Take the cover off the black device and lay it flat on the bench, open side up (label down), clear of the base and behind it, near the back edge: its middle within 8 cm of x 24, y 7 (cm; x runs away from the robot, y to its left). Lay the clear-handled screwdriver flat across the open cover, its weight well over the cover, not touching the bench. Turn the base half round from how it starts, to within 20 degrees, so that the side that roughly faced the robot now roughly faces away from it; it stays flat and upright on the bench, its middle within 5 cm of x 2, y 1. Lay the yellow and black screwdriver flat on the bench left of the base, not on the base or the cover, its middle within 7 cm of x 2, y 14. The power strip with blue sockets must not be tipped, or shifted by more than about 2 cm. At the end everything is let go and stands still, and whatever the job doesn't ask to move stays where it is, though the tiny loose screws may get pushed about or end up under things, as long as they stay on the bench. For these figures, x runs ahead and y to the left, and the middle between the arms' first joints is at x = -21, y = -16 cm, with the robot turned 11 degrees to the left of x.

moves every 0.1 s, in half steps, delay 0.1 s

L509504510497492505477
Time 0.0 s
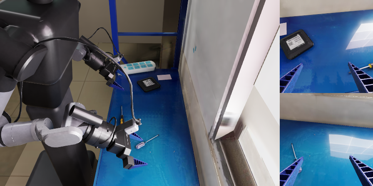C540 R505667367581558511514500401104e385624357 L482671476579560486483498401103e366605494

L517506520494484510477
L540508537492468518487
L555514554488454526500
L568510559484448527500e612594485
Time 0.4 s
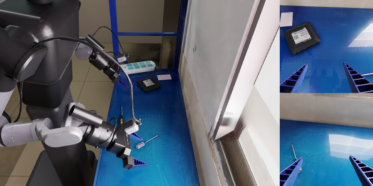C540 R505667367581558511514500401104e385624357 L485674481573568493497494400081e370612488

L567512562485448531500e638588515
L569512561489450530500
L566512558486450528500
L563516556484450529500e659528533
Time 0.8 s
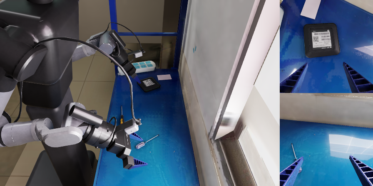C540 R505667367581558511514500401104e385624357 L499678495552584513542487410081e401631486

L564516560487448530500e659506551
L562516561489452530500
L559516555486454528500
L549516548488458526500e618462537
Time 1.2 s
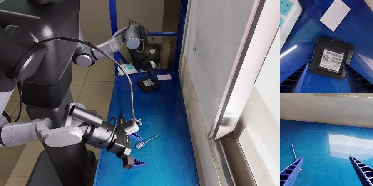C540 R505667367581558511514500401104e385624357 L511682508527595518574492433081e432632492

L541512539489464523500e599456541
L526510529494478516500
L516506515496486509500
L505504505497494505500
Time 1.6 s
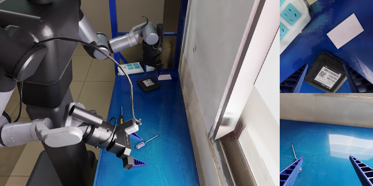C540 R505667367581558511514500401104e385624357 L518684515510598516588499452081e450625497

L503500503
hold
hold
hold
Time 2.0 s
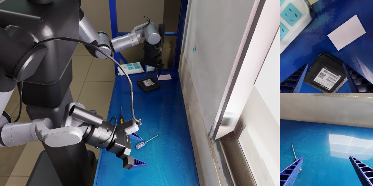C540 R505667367581558511514500401104e384624357 L519684515508598515589500454081e452624497

R500502510495492495460 L502506500
R499502523491484490460 L502514500
R495512547481468482460 L499528494
R494514567473456474465e492476436 L496540491
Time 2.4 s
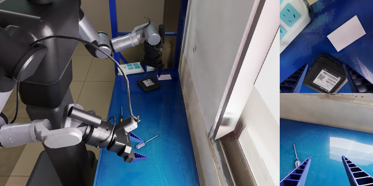C540 R506666371583553515522493403064e384622354 L520686515509598515588500453081e452625497

R491520581469448468477e510478423 L490538484e487504507
R492520591467440467491 L489530480e486504512
R494522590465440466500 L487516472502506501500
R495518590464440464500 L484508459500510502500
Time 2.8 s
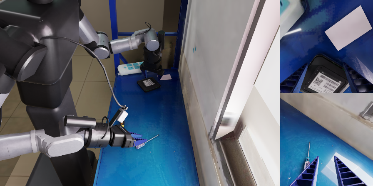C540 R505669385585540535549467419035e385619341 L519692512509598515589499453081e451625498

R494520590464440464500 L482504443500514500500
R493518588464440464500 L480504435500516500500
R493518588464440464500 L479504431498518500500e478508503
R495518588464440464500 L481502431498518500500e482504511
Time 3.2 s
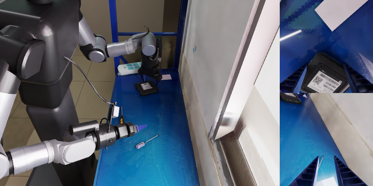C540 R504672406571530564562430464035e404619329 L516693500510598514583500444081e446628494

R495518588464440464500 L478502435502518501500
R496516585464440462500 L479502431500518500500
R496516583464442462500 L482502434500518500500
R496516581464442464500 L481502441500516500500e498498509
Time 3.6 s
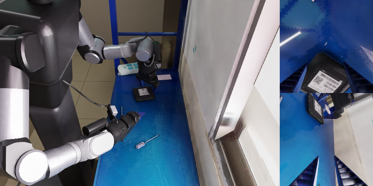C540 R503675425547533582545411509035e428617326 L512693487512598513575500434081e443629494

R495516578467444467500 L487502456498510500500e503494520
R497516573467448467500 L490502476500508502500
R496514567471452468500 L495500489
R497510563474456471500 L498500492
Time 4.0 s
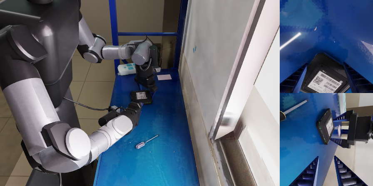C540 R502678441523544587512410543035e453611331 L510693480512598512571500429081e443629495

R500510541481470480500 L499500496e508492523
R500506527488480486500 L499500496e509488527
R498508509493490496500
R499500504
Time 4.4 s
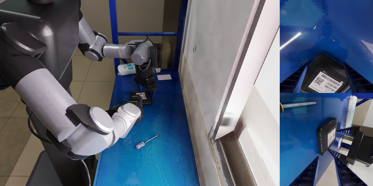C540 R502680448513552584492416553035e466605339 L509693479512599512570500429081e444628498

hold
hold
hold
hold
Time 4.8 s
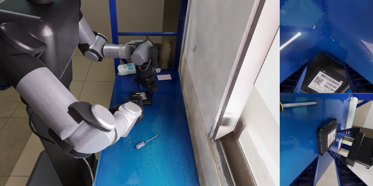C540 R502680449512553584491416554035e467604340 L509693479512599512570500429081e444628498

hold
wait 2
R501502504500502500500 L502492501
R500506506500504500500 L503484503
R498512517 L505468511501506496500
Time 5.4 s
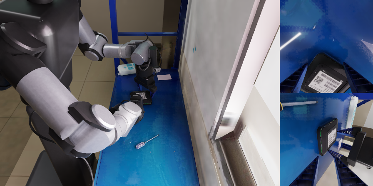C540 R502680449513553584492416554035e467604340 L510692479512599512570500429081e444627499

R501518522502504500500 L506458515500512494500
R506524523 L497462519501532487460e479482563
R505528521 L488470519501550481460e453478586
R504518517 L476484520504564474460
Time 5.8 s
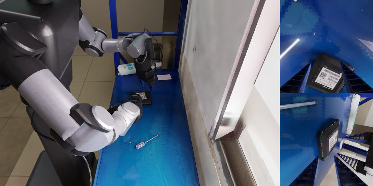C540 R502684454514553584493416554035e466608344 L511684482522597509557495418058e441624507

R505512511 L471492515503572470460
R503506503 L465498517503574470465
L467496516503574470482
L466496519503572472500
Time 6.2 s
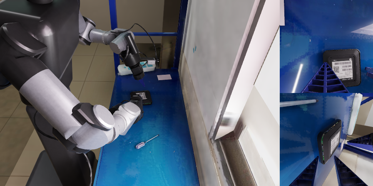C540 R502686456514553584493416554035e465610347 L507682485542591496511490401001e426618524

L466496521503572472500
L470504520502564475500
L474510521503556479500
L482524511503536487500
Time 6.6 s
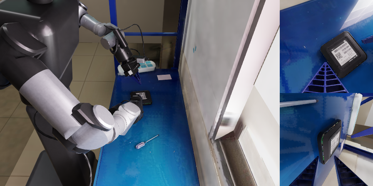C540 R502686456514552584493416554035e465611347 L502680487552580470457495410000e414600539

L488534503502520491500e507494504
L494530493501510496500
L499522496
L501510496
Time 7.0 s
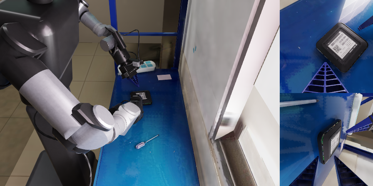C540 R502686456514552584493416554035e465611347 L499686487552576461440500420000e415595541

L500504500
hold
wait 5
R500502502 L501504498
R503504503 L503506495
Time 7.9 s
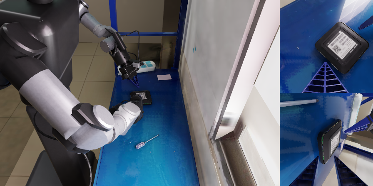C540 R503687456515553584493416554035e465611348 L499687487552576462440501420000e415596541

R502508510 L502508491
R503510512 L503512487
R502508510 L503510481
R504506507 L503506479
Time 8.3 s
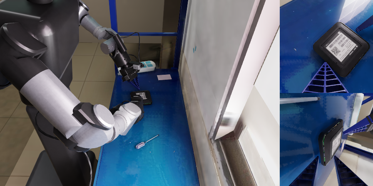C540 R503688457514553584493416554035e465612349 L500689484552577462440501420000e415599539

R501502506 L502502477
L500502475
L499502478
L499502480
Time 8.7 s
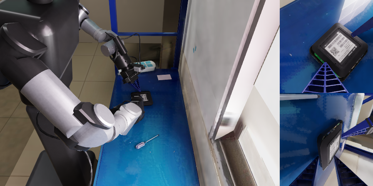C540 R504689457515552584493416554035e465612350 L501689480552576462440501420000e415603537

L498504484
L497502488
L497502495
hold
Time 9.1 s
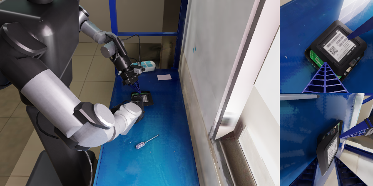C540 R504688458515552584493416554035e465612351 L501689478552577462440501420000e415605535

hold
hold
L499496502
L500494506
R500496500 L497484521
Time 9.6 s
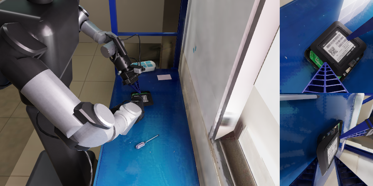C540 R504689458515552584493416554035e465612350 L501689478552576462440501420000e415604536

R500490500 L494476532
R500478502 L493470539
R502468501 L493466539
R501460506 L495474530
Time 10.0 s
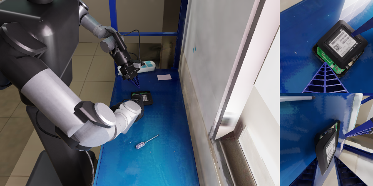C540 R503686458514553584493416554035e466610350 L500684484552576461440500420000e415598540

R500460508 L497482519
R499462511 L496492507
R499466511 L499496502
R500474508
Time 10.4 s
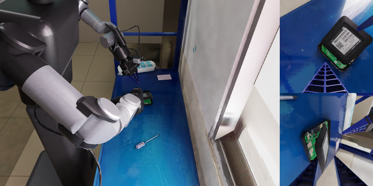C540 R503678460514553584493416554035e470605348 L500680487552576462440501420000e415592543

R501484506
R503498497500500500465
R504506491500500500465
R505512488500500500479
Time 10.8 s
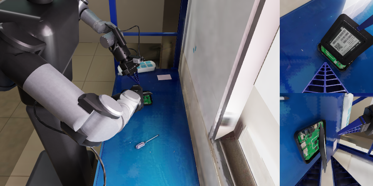C540 R503676461514552584492416554021e472603348 L500680487552576461440501420000e415592543

R505514488500502500493
R506510490498502500493
R504506493498502500493
R504498493
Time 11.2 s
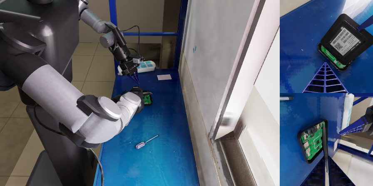C540 R503677460513552584492416553008e471604348 L499680487552576462440501420000e415592543

R504492493
R505476495
R504460499
R502452500
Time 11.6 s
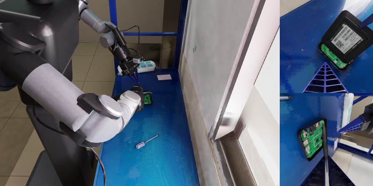C540 R503676459514553584493416554008e472602347 L499680487552576462440501420000e415592543

R502452500
R500464500
R500476500
R501490498
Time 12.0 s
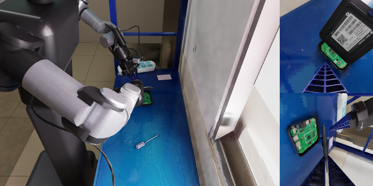C540 R503667460514553584492416554008e475595345 L499680487552576462440501420000e415592543

R503494497
hold
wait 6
R504496499500508508493
R507492496499516515493
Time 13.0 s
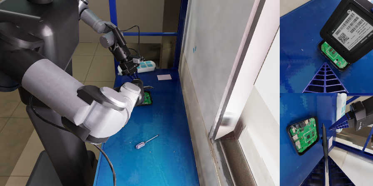C540 R504665459515553584495416554008e476593345 L499680487552576462440501420000e415592543

R513482493498532532493
R516474490497544546493
R518466489497550554493
R519470487498556560493
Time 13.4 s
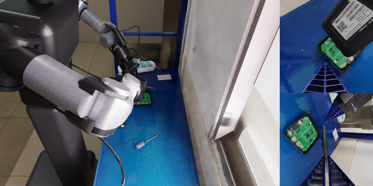C540 R507662457521559578533421551008e480587346 L499680487552576462440501420000e415592543

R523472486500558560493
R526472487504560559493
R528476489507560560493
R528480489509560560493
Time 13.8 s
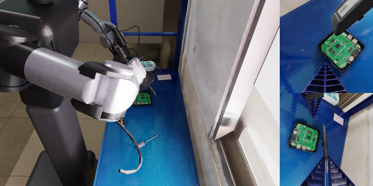C540 R511657454523570568583450523008e483577349 L499680487552576462440501420000e415592543

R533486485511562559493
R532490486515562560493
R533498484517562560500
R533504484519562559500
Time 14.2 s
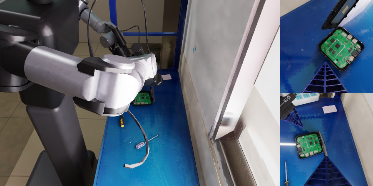C540 R516655451520574565597494478000e484575349 L499680487552576462440501420000e415592543

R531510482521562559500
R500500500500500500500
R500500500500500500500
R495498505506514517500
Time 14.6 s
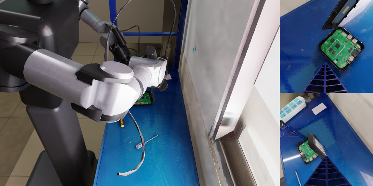C540 R519655449518573566588518456000e483578348 L499680487552576462440501420000e415592543

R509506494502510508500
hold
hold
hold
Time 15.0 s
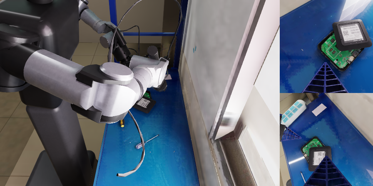C540 R519655449518573566584523452000e483579348 L499680487552576462440501420000e415592543

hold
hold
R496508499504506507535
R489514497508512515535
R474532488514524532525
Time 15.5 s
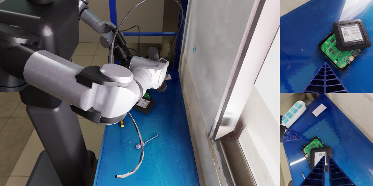C540 R518656449517572567582527450019e482580347 L499680487552576462440501420000e415592543

R467544483519536545506
R462556479521544552500
R457558478524546556500
R455562476527546557500
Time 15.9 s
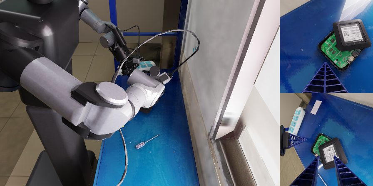C540 R512663447513567573558554439034e478589343 L499680487552576462440501420000e415592543

R457562476525548560500
R457562478525548558500
R458560482524546556500
R465556492519536545500
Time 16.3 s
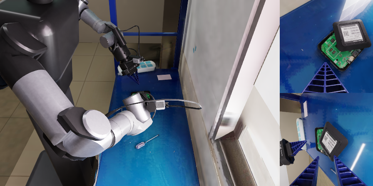C540 R502677442513557581500582443034e464605337 L499680487552576462440501420000e415592543

R478548501514526532500
R491536513508514517500
R499532519504506507500
R502520518
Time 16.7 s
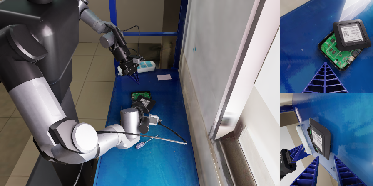C540 R498686444516552584475584452034e455615339 L499680487552576462440501420000e415592543

R500514510
R503506503
hold
hold
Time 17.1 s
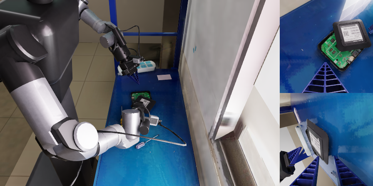C540 R498688445516552584474584453034e454617342 L499680487552576462440501420000e415592543

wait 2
R501500504
R501500506
R505500511
R510500514
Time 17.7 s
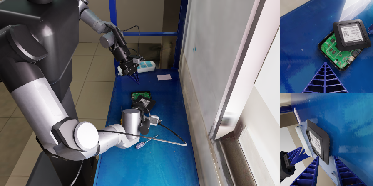C540 R499688446516552584474584453034e454617343 L499680487552576462440501420000e415592543

R511500518
R511498518498500500500
R510490514
R507482511
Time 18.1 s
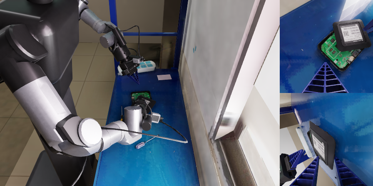C540 R501688450516552584473584453034e456617346 L499680487552576462440501420000e415592543

R504472507
R503466505
R504464507
R503464512
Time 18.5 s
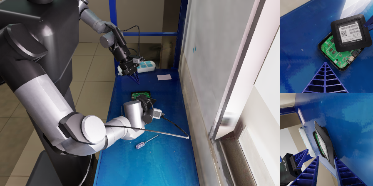C540 R502683451516552584473584453034e459614344 L499680487552576462440501420000e415592543

R505468513
R508472515
R507482511
R504488507
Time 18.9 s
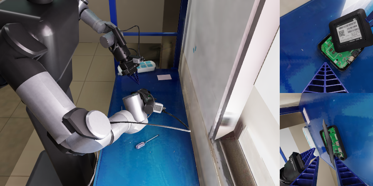C540 R503676454516552584473584453034e463610344 L499680487552576462440501420000e415592543

R500500498498500499465
R496508493500500498465
R496512491500498500480
R496516491499500502494
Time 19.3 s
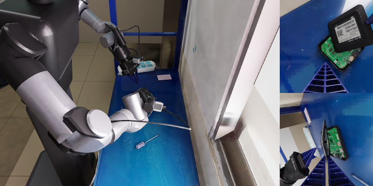C540 R503676454516552584475584453007e464610343 L499680487552576462440501420000e415592543

R496514493498500500494
R496512493498500500494
R496504493
R496498493
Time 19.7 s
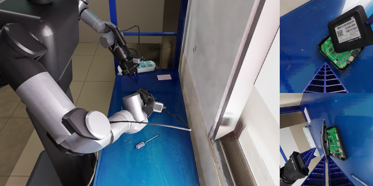C540 R503676454516552584475584453007e463610343 L499680487552576462440501420000e415592543

R497480495
R499464496
R500456500
R498456499
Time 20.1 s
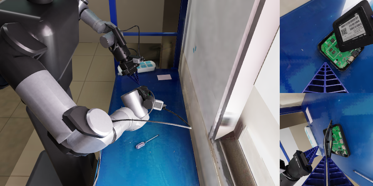C540 R503671453516553584474584452004e466606341 L499680487552576462440501420000e415592543

R498468499
R498478500
R498490500
hold
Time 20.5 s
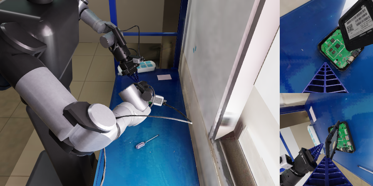C540 R503665454516553584474584452002e468601339 L499680487552576462440501420000e415592543

hold
hold
R503498495496494493498
R507494494492488483498
R517484492482476467498
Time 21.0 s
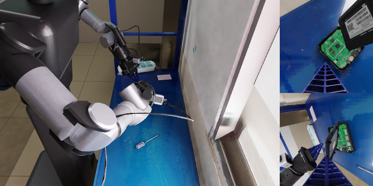C540 R503665453515554583479584450002e470599339 L499680487552576462440501420000e415592543

R520478489474464453498
R526474487471458443498
R525478484469454440498
R527482483466454438498
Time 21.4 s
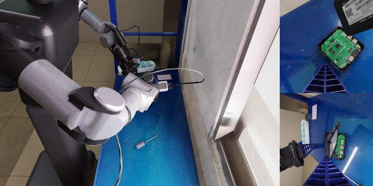C540 R508661450515564576523572435002e476590341 L499680487552576462440501420000e415592543

R527486485466454438498
R525492485466452438498
R525496485468452438498
R524504488469452440498
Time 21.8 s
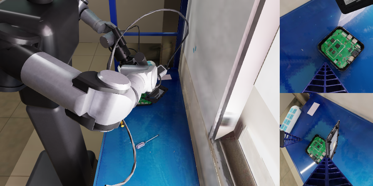C540 R514659446523573565572532438002e481581344 L499680487552576462440501420000e415592543

R521510486467454440498
R521516486466454438498
R521520486466454438498
R521528486467454440498
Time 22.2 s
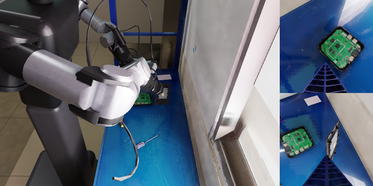C540 R521661443538573556592479466002e482580347 L499680487552576462440501420000e415592543

R519534485467454442498
R520544483467454442498
R522548482467454440498
R522556480467456440498
